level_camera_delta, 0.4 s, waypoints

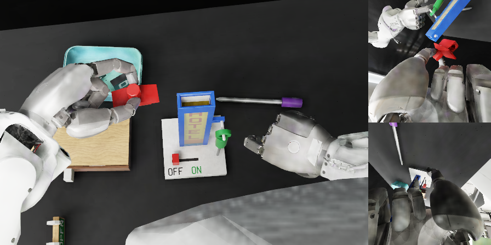R 161 743 196, -4 93 37, 81 25 -53, 37, tips -49 -73 198, -46 -120 199, -24 -79 96, -4 -83 91, 16 -88 80. L -75 582 238, 81 56 18, -21 -2 98, 17, tips -41 81 194, -42 107 195, -25 76 99, -5 79 94, 14 82 84. Camera 871, 0 95 31, 100 0 0

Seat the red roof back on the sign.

R544531550473538531503t500500500i500500500l500500500 L552473499500506500495t500499500
